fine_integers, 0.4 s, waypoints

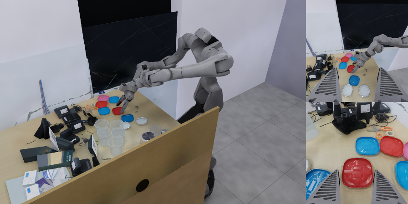R 542 -259 31, 58 2 -82, 2 -100 -1, 99. L 466 17 402, 6 -83 -55, -100 -7 0, 118. Camera 897 1481 1294, -28 -77 -56, -94 34 0
54198,-25932,3126,-29824,-291,-9458,9931,46599,1696,40197,16913,-15700,9120,11800

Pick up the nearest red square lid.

55505,-26146,1884,-29812,-266,-9512,9980,46595,1684,40205,16913,-15717,9114,11890
